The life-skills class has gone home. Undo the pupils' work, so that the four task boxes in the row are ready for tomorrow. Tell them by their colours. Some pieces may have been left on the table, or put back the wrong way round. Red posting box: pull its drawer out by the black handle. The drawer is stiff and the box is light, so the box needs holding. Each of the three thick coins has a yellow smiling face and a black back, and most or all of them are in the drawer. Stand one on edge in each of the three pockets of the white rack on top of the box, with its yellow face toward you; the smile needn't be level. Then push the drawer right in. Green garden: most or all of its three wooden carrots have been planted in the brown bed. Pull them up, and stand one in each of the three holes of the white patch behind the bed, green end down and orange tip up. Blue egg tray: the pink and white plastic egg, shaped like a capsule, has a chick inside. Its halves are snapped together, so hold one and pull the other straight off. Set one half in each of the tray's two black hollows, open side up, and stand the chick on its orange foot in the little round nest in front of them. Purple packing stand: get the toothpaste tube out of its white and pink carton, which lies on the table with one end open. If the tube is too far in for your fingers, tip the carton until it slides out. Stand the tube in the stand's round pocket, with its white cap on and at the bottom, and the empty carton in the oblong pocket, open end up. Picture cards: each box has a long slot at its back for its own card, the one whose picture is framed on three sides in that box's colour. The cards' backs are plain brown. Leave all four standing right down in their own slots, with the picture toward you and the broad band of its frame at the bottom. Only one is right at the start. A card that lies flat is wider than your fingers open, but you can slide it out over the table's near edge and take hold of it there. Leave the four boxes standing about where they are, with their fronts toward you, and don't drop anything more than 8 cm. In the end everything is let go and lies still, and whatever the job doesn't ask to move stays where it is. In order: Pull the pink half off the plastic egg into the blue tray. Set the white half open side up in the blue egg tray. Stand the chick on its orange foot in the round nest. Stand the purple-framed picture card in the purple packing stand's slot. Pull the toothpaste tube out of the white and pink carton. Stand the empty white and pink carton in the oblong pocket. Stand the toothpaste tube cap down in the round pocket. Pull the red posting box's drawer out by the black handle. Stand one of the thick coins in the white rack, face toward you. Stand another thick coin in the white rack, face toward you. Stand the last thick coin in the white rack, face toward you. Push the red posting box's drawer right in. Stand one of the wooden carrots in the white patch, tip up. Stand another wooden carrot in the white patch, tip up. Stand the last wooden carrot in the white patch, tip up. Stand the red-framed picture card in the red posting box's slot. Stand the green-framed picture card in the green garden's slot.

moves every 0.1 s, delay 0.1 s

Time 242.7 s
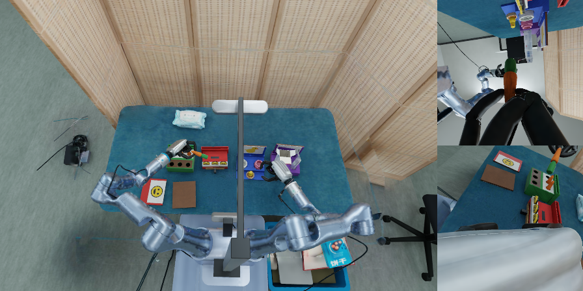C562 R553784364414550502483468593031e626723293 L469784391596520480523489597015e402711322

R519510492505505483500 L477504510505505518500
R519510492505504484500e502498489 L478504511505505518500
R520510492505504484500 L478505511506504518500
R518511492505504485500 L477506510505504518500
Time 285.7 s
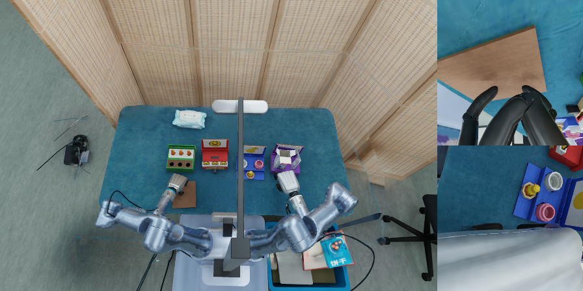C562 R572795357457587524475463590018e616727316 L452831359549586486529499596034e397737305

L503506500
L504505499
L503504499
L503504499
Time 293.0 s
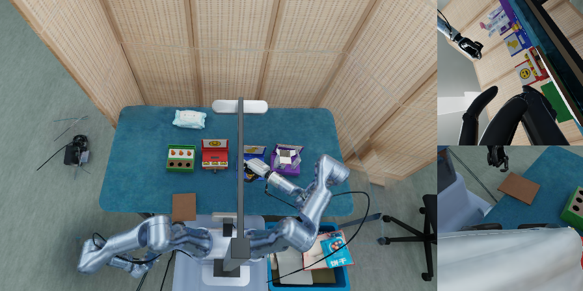C562 R528780357426558465449486585020e600699333 L457822309562488578466585540034e393731268

L502508497492489489500
L503510499493488488500
L503511499493488489500
L505512500493488489500
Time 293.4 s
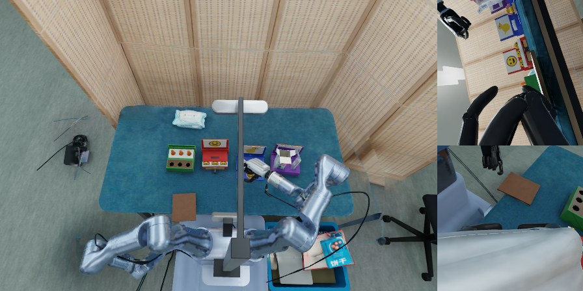C562 R528780357426558465449486585020e600699333 L457826307544489589476594523034e394733268

L505513500493487489500
L505514500493488489500
L505514500493487489500
L506514503494488490500
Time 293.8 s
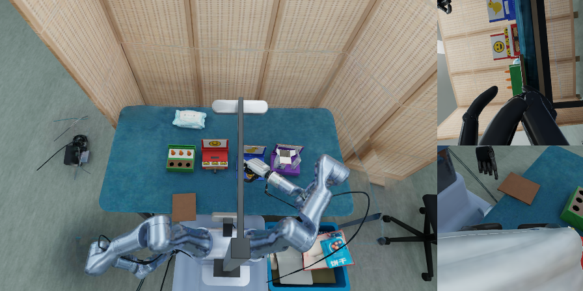C562 R528780357426558465449486585020e600699333 L458832307524495597489599508034e396738267

L507513505494489490500
L505508504497493494500
L503502508
L501500511
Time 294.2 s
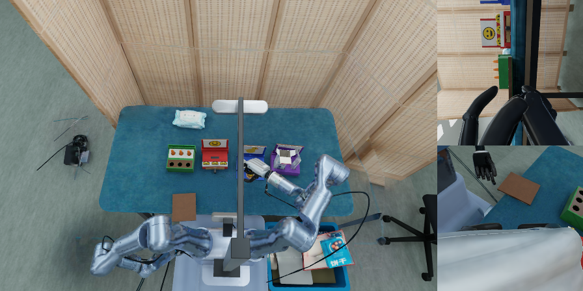C562 R528780357426558465449486585020e600699333 L460837307511501599499600500034e398742268

L501499512
L502499510
L502499510500499499500
L502499510
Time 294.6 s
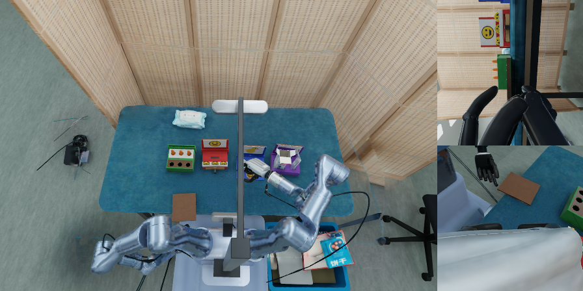C562 R528780357426558465449486585020e600699333 L460837311510501599499600500034e398743269

L502498510
L502498507
L501498504
L501499502
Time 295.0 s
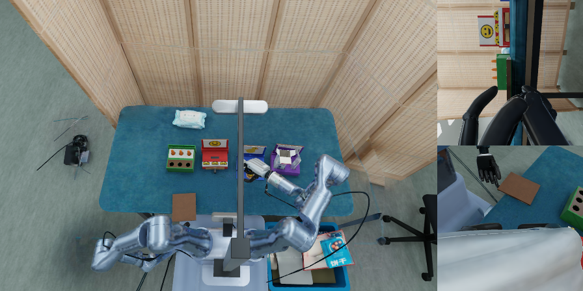C562 R528780357426558465449486585020e600699333 L461837313509501600500600499034e398743271

L501499502
L501499502
L500499502
L500499502
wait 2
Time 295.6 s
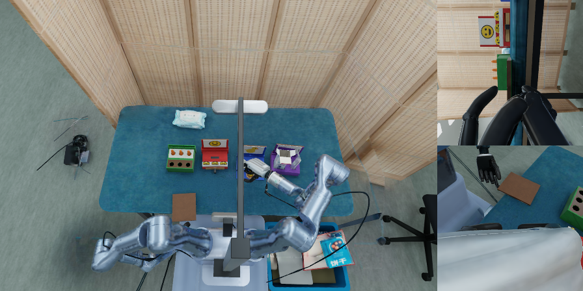C562 R528780357426558465449486585020e600699333 L461837313510500600500600500034e398743272

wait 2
L501499509
L502499517
L502499519
L502501515
L502501508
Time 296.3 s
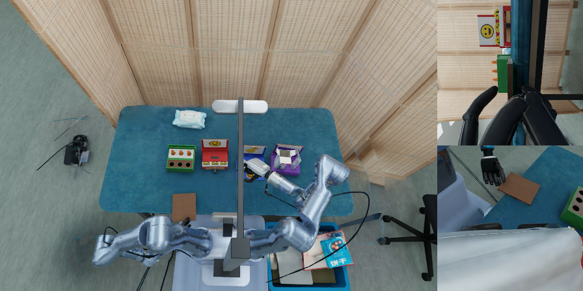C562 R528780357426558465449486585020e600699333 L461837319509500600500600500034e397744275

L502500502
L501500499500500500468
L501500499500500500468
hold
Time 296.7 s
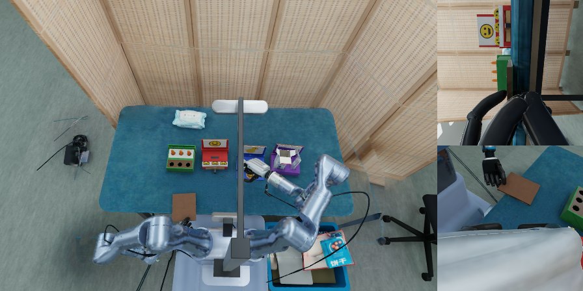C562 R528780357426558465449486585020e600699333 L462837321509500600500600500006e397744276

hold
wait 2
R494495504 L500485499
R488490507 L500470499
R483491507501500501505 L502465501501502494499
